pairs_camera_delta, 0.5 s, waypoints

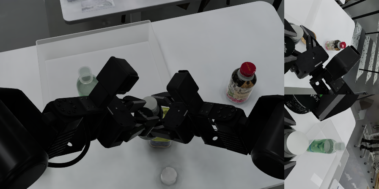R 13 39 784, -73 -12 67, 52 -74 44, 65. L 4 38 681, 62 -4 78, 58 69 -43, 37. Camera 867, 0 -52 -85

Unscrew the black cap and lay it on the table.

R: position x=-42 y=-68 z=+18 rotation rx=+0.3 ry=+7.7 rz=+14.1 grip=-14 | L: position x=-30 y=+44 z=+21 rotation rx=+0.2 ry=-0.4 rz=-0.6 grip=-14
